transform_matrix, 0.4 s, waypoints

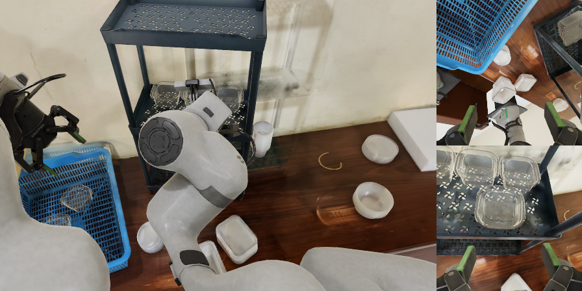R 401 -78 371, 66 -30 -69, -24 -95 19, 90. L 382 257 361, -11 -40 -91, 77 -62 18, 91. Camera -117 -2 925, 64 -12 -76, -18 -98 0
right matrix: 0.711 -0.239 0.662 0.401 -0.040 -0.953 -0.301 -0.078 0.703 0.188 -0.686 0.371; gripper: 0.090
left matrix: 0.633 0.766 -0.111 0.382 0.678 -0.618 -0.398 0.257 -0.374 0.177 -0.910 0.361; gripper: 0.091

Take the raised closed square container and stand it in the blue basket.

right matrix: 0.717 -0.230 0.658 0.405 -0.036 -0.955 -0.295 -0.064 0.696 0.188 -0.693 0.372; gripper: 0.091
left matrix: 0.629 0.769 -0.112 0.382 0.681 -0.615 -0.398 0.258 -0.375 0.174 -0.911 0.359
